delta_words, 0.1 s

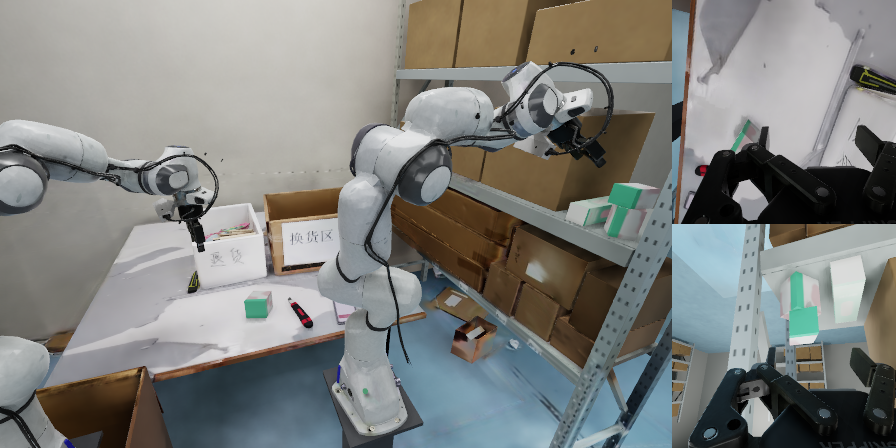R 695 212 884, 76 65 2, -3 0 100, 79. L -477 538 996, 0 100 0, -56 1 83, 88. Camera 808, 0 41 91, 100 0 0

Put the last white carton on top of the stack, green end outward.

R right 3 up 1 tipaway 0 close 1 L left 12 up 6 near 9 ccw 2 open 1
